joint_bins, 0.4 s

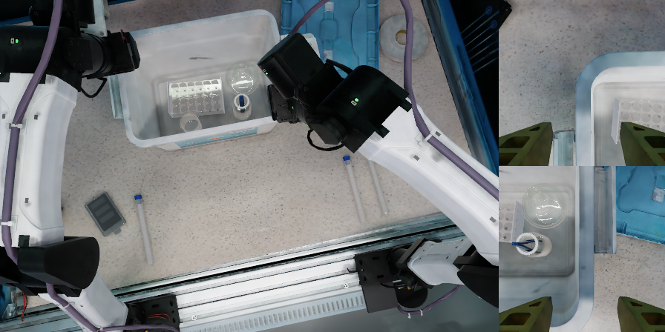R joints 34 101 95 -61 16 31, 368 -110 204, 46 0 -89, 0 -100 0, 41. L joints -14 124 127 -66 -6 -12, 509 200 202, 46 0 -89, 0 -100 0, 44. Camera 172 13 761, 15 -3 -99, -20 -98 0

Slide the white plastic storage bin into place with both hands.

125 134 117 147 126 125 116 129 136 122 142 128 129 122
